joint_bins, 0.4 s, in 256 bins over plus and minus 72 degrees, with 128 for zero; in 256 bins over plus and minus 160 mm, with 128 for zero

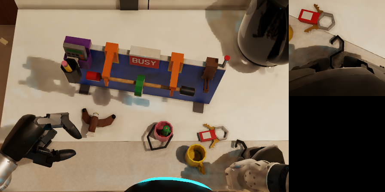R joints -61 -57 112 -7 112 9 -91, 254 -216 19, 43 28 -86, 53 -85 -2, 21, tips -30 70 126, -26 99 122, -56 44 54. L joints 27 79 -10 -10 -28 -39 8, 201 168 186, 0 -89 -46, 90 -20 39, 23, tips 7 70 130, 3 99 133, 43 41 59. Camera 16 30 871, 40 2 -92, 10 -100 2

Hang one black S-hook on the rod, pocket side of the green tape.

132 120 123 124 116 133 135 14 128 128 128 128 128 128 128 128 128 128 128 128 128 128 128 128 77 128 128 128 128 128 128 128 128 128
